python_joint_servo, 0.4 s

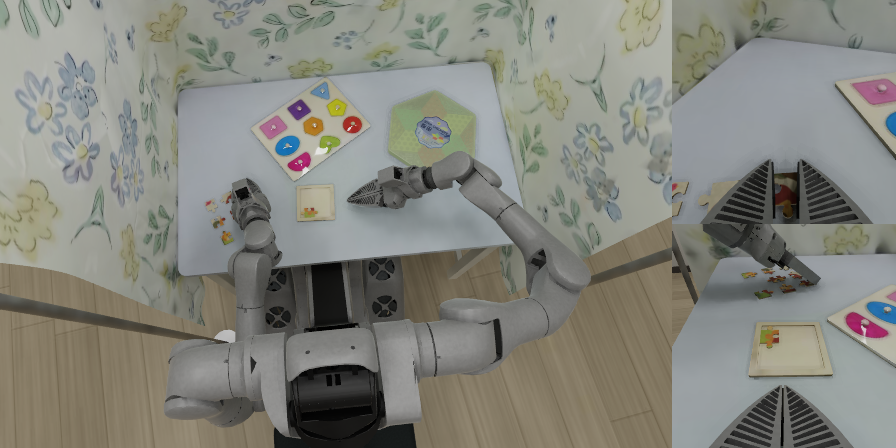R joints -66 -65 -40 -101 30 -9 57, 433 -91 39, 6 78 -62, 100 -8 -1, 0. L joints 102 -4 10 -129 -19 55 40, 523 221 18, 75 24 -62, 30 -95 0, 22. Camera -11 -11 1272, 29 -2 -96, -10 -99 -1
right.servo_j([-1.145, -1.134, -0.695, -1.768, 0.531, -0.153, 0.993])
right.gripper.move(0.000)
left.servo_j([1.788, -0.062, 0.176, -2.257, -0.330, 0.954, 0.704])
left.gripper.move(0.022)

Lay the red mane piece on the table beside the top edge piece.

left.servo_j([1.792, -0.060, 0.176, -2.252, -0.329, 0.945, 0.698])
left.gripper.move(0.037)
